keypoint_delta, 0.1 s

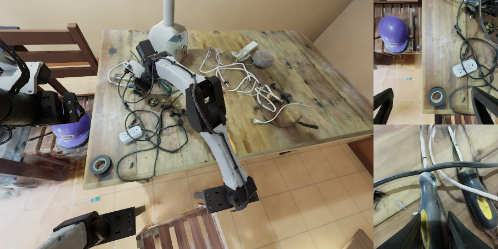R -172 518 470, -54 81 22, 35 -3 94, 32. L -292 323 183, -10 89 45, 98 0 21, 98. Camera 566, 10 88 47, 99 -11 0

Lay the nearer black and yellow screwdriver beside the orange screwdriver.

R503501500502500503498501493 L500500500504500501495500499
